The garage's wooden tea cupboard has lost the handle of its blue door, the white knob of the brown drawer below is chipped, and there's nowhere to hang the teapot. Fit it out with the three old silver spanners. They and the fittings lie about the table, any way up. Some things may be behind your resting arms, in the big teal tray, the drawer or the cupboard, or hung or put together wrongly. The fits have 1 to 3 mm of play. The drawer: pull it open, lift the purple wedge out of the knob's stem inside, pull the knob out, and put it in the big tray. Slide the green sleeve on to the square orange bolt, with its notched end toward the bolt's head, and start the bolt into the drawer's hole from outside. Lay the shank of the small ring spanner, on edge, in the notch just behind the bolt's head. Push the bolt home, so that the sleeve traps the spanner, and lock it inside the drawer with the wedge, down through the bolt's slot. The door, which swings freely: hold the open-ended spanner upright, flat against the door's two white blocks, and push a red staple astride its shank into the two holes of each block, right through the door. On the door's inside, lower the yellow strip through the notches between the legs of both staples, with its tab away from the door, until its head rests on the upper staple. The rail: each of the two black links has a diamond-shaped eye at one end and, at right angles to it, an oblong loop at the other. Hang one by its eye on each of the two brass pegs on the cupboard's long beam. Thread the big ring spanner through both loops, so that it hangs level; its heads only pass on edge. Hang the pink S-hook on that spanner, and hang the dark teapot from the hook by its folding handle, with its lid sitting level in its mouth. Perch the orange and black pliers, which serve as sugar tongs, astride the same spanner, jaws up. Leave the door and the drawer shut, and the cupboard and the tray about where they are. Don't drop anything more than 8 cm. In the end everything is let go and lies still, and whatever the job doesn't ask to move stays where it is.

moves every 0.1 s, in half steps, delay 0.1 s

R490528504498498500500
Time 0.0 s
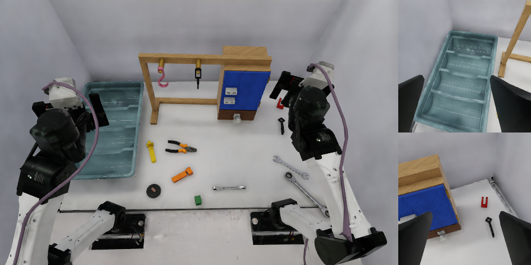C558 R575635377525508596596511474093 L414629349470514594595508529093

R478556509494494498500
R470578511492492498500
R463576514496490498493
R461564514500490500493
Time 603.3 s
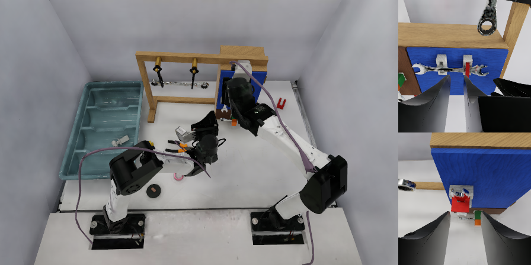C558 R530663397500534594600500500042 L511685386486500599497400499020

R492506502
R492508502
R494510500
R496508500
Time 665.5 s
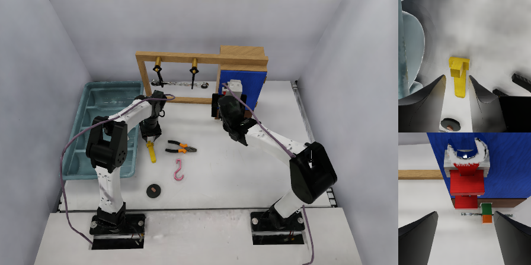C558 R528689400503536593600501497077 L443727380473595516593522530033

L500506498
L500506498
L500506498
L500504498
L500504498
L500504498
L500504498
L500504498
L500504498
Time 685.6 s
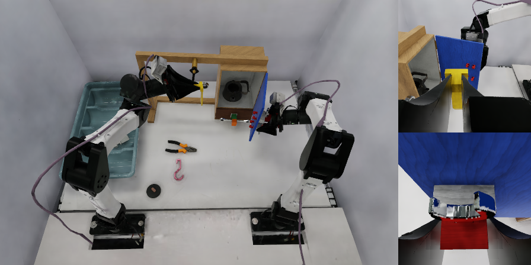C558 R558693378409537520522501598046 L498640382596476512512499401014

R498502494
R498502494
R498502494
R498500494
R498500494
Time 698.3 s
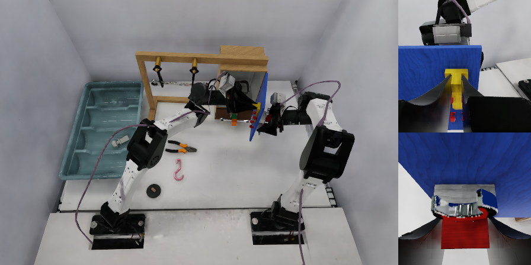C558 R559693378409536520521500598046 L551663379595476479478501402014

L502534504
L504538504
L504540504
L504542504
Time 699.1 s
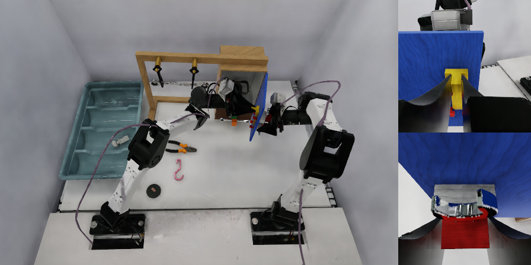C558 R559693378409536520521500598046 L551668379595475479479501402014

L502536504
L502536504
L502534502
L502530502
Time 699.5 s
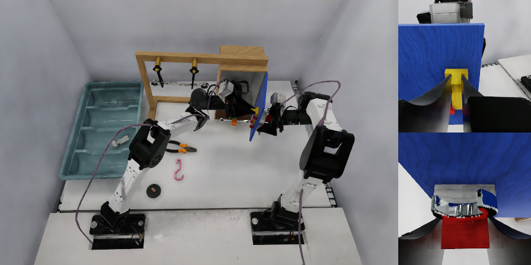C558 R559693378409536520521500598046 L551670379595475479479502402014

L502526502
L502524504
L502524504
L502524504
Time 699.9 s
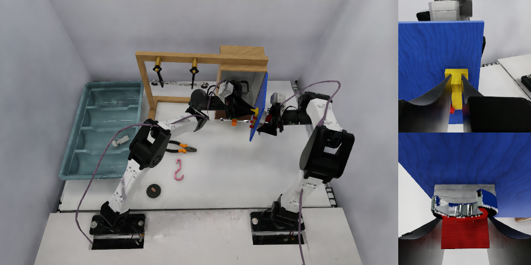C558 R559693378409536520521500598046 L551671379595475479479502402014

L502524504
L502524504
L502522502
L500512502
L500502500
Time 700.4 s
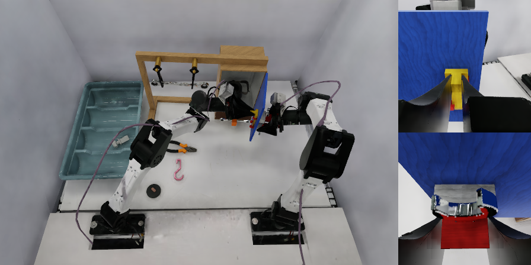C558 R559693378409536520521500598046 L552674380595476479479500402014

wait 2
L498500498498502502514
L500500498498502502512
L500500498498502502511
L498500500
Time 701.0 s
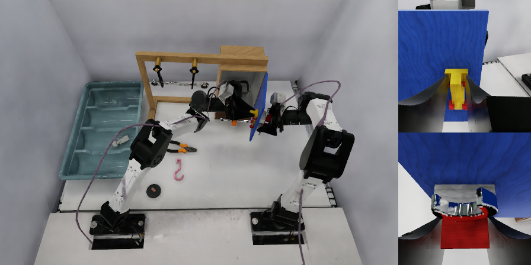C558 R559693378409536520521500598046 L552674380595476479479500402025

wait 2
L482504503
L466506506
L446516510498498502500
L429518513498496502500
L439516517498482504509
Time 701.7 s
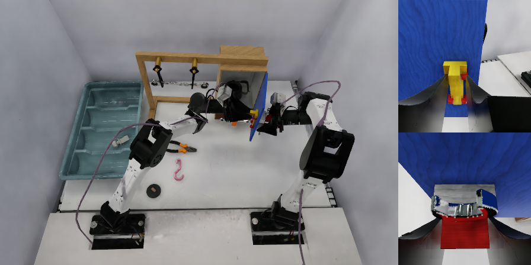C558 R559693378409536520521500598046 L549678380595477480479499402025

L458490510502470500509
L480464505508460498515
L490456510510452498508
L495466518508448500514
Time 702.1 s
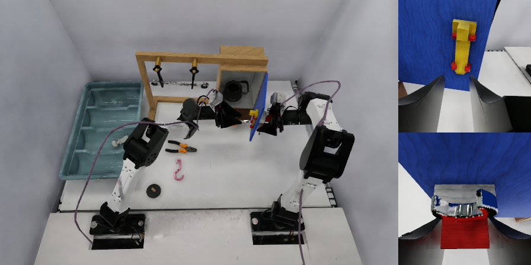C558 R559693378409536520521500598046 L542687382598481493492492401039

L491486526504446502509
L484498535500444504515
L476502541500444504509
L472496541500444504514
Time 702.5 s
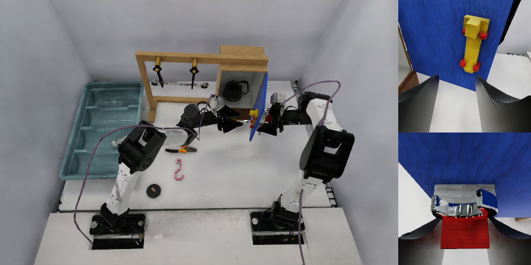C558 R559693378409536520521500598046 L542690384597485516515491402055

L468488542502444502509
L466484542502444502515
L464484542502444502509
L464484546502446504513
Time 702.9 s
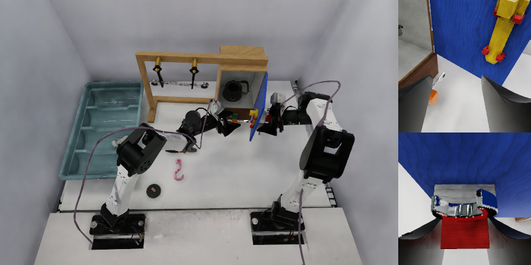C558 R559693378409536520521500598046 L538696389591490540539489409071

L464484546502446504507
L466482546502446504505
L468482544502446504500
L472482541502446504500
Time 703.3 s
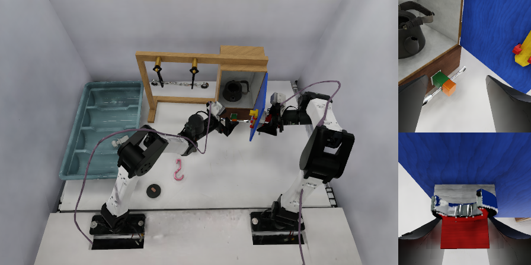C558 R559693378409536520521500598046 L535700395579495561561490421081

L474484543502446506500
L482482545502444506500
L488480549502444504500
L496484548502446504500
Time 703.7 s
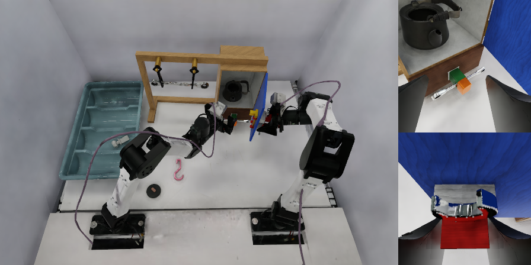C558 R559693378409536520521500598046 L532701399562498579578492438081

L500498542500448506500
L504502542498444508500
L510498542498442510500
L510492542498446508500
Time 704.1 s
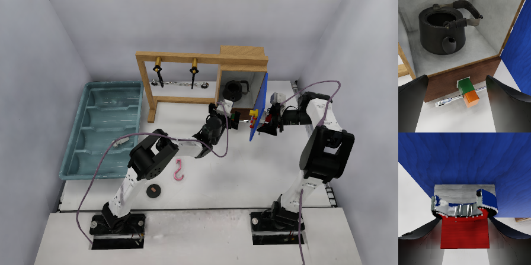C558 R559693378409536520521500598046 L535702405541499591591494459081

L504492536498454508500
L495496530498464508500
L491498526498474508500
L493496524498484506500
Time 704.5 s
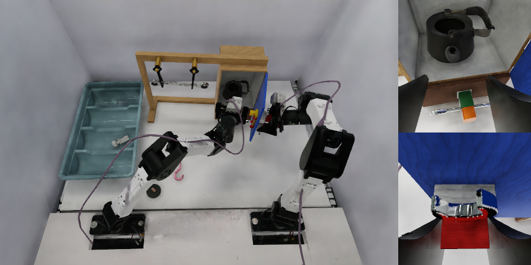C558 R559693378409536520521500598046 L537702410522500598598497478081

L499492522500492504500
L501486522
L503484524
L503484518
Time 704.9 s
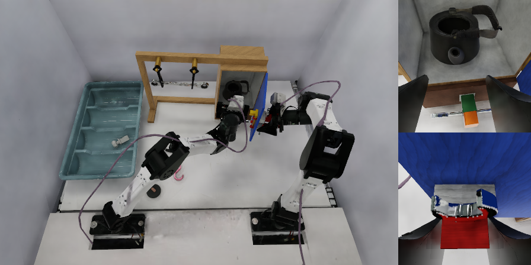C558 R559693378409536520521500598046 L537703412517501598598498483081

L501484514
L499484512
L499484512
L499482512
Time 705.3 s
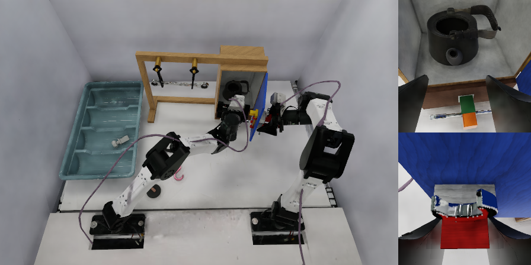C558 R559693378409536520521500598046 L538703412517501598598499483081

L499482512
L497482512
L499482512
L499482512
L497482512
L499484512
L499482512
L499482512
L497482512
L497482512
L497482512
L497482512
L499482512
L498484510
L498488508
L498496506
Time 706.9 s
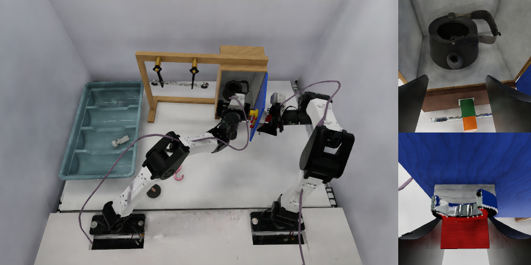C558 R559693378409536520521500598046 L538702413517501599599499483081

L498496504
L498496504
L498496504
L498496504
L498496504
L501496516500496500500
L501496526
L503496530500494500500
L501504526498494502500
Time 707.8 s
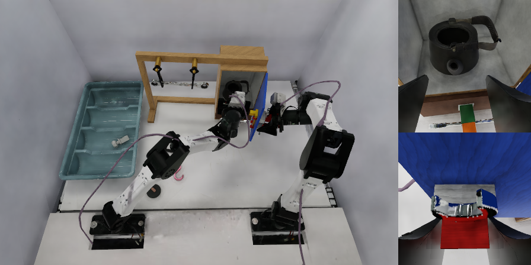C558 R559693378409537520521500598046 L538700416516500599599498484081

L499508520
L501508518
L499508516
L501504518
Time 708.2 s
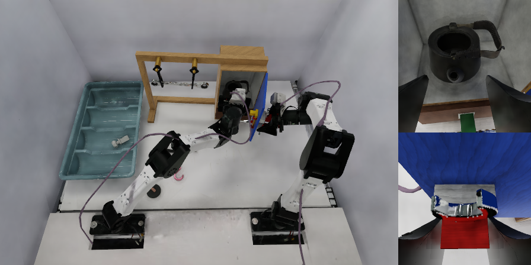C558 R559693378409537520521500598046 L539700419514500599599498486081

L499506516
L500504510
L500506504
L502504500
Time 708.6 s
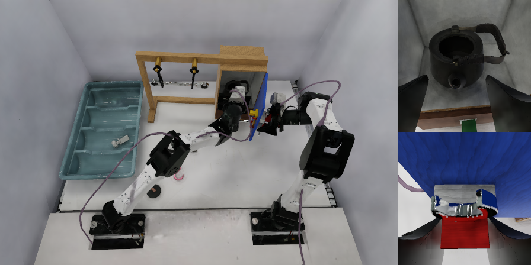C558 R559693378409537520521500598046 L538700422513501599599499487081

L504502498
L504502498
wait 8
L502498504
L502500510
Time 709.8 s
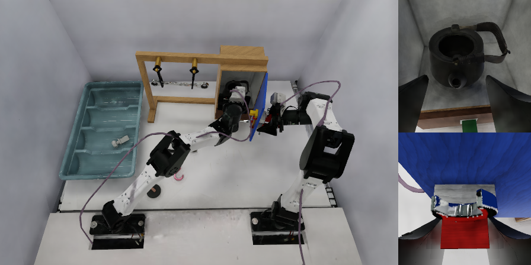C558 R559693378409537520521500598046 L538701422513501599599499487081

L503500516
L501502518
L499504522
L495504524
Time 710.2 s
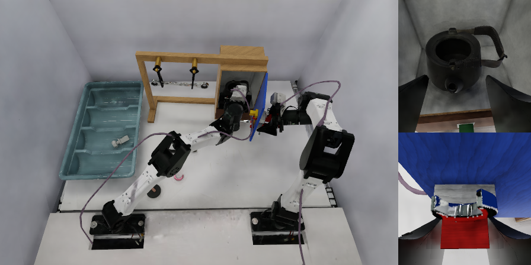C558 R559693378409537520521500598046 L540700423513500599599498487081

L495504524
L495506518
L497504512
L498504506
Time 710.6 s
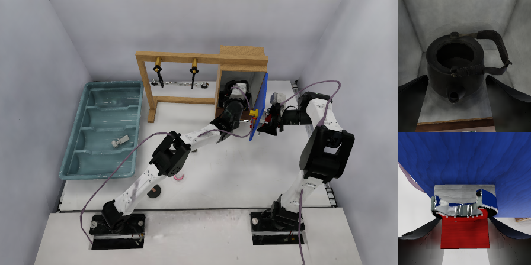C558 R559693378409537520521500598046 L539700426512500599599499488081

L500502504
L500500504
L500500504
L500500504
L500500504
L500500504
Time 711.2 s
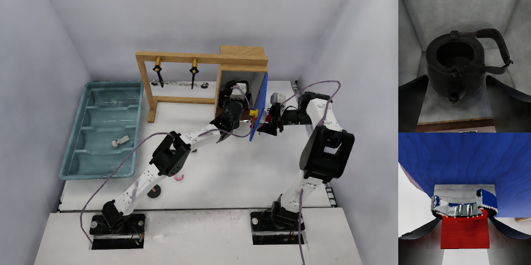C558 R559693378409537520521500598046 L539701426512501599599499488081

L498500504
L498500504
hold
hold
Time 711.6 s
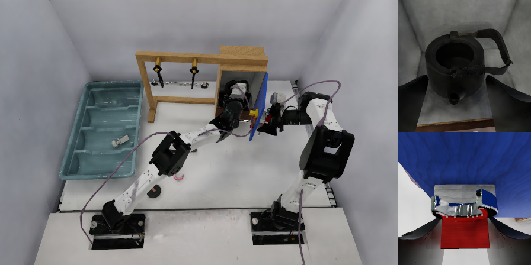C558 R559693378409537520521500598046 L539701426513501599599499487081

hold
L498494502
L498488504502504500500
L500482504
L500482504
L498478504
L498472502
